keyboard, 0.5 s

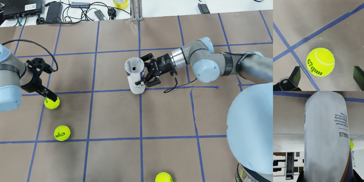R -50 668 368, -92 34 -18, 20 0 -98, 73. L -441 701 300, 0 100 0, 88 0 -48, 87. Camera 799, -6 91 41, 100 6 0

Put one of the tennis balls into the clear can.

R> x40 L> a5 f3 s3
